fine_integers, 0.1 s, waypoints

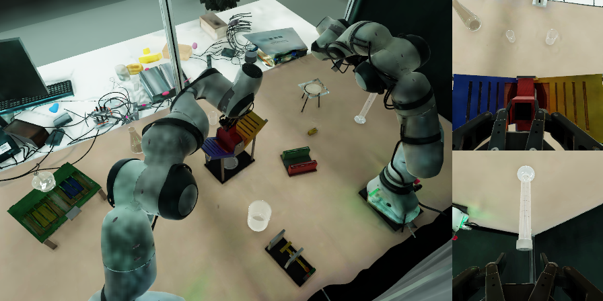R 429 -765 286, -72 -44 -55, 52 -85 0, 61. L 491 -17 272, 25 6 -97, 19 -98 -1, 37. Camera -189 381 1154, 52 -29 -80, -49 -87 0
42873,-76482,28577,24615,6962,-13362,6149,49147,-1718,27199,-30671,-2854,-4052,3695

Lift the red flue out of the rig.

42849,-76427,28579,24620,6971,-13426,6165,49094,-1765,27476,-30719,-2815,-3960,20
